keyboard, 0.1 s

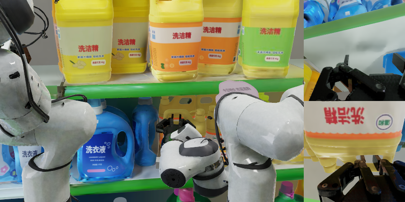R 86 432 1264, 8 -17 98, -100 -2 7, 23. L -452 253 1187, 1 89 45, -100 -2 6, 87. Camera 638, 0 28 96, 100 0 0

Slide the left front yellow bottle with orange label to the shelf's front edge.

R> a1 k1 x6
